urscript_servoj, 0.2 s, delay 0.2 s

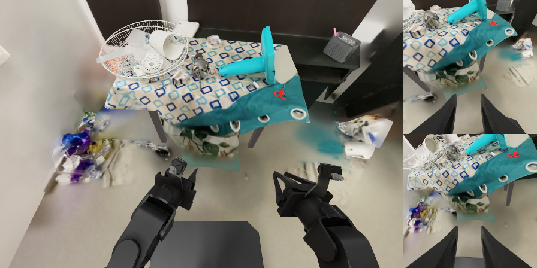R joints 38 2 0 -130 -19 0 34, 348 -175 216, 84 18 -51, 3 -96 -29, 29. L joints -27 -5 -17 118 -4 -9 -28, 379 57 178, 79 -40 -47, -45 -89 0, 30. Torso joints 0. Base. Camera 218 24 655, 50 0 -87, 0 -100 0
servoj([0.6666, 0.0416, -0.0013, -2.2714, -0.3243, 0.0002, 0.5953]) # right
rq_move(180) # right
servoj([-0.4769, -0.0824, -0.3045, 2.0534, -0.0716, -0.1616, -0.4868]) # left
rq_move(178) # left
set_torso([0.000])
set_base([0.000, 0.000, 0.0000])

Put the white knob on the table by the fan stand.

rq_move(181) # right
rq_move(177) # left
set_base([0.018, -0.006, 0.0146])
